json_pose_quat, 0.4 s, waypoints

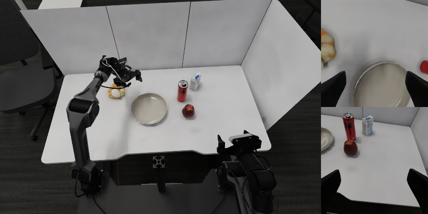R 109 -301 240, 88 7 -48, 12 -99 8, 100. L 481 137 147, 26 -32 -91, 5 -94 35, 90. Camera -185 -24 953, 53 1 -85, -2 -100 -3
{"right": {"position": [0.109, -0.301, 0.240], "rotation": [0.005, 0.857, 0.073, 0.510], "gripper": 0.100}, "left": {"position": [0.481, 0.137, 0.147], "rotation": [0.172, 0.976, 0.050, 0.124], "gripper": 0.090}}

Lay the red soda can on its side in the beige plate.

{"left": {"position": [0.467, 0.046, 0.187], "rotation": [0.252, 0.930, -0.177, 0.203]}}
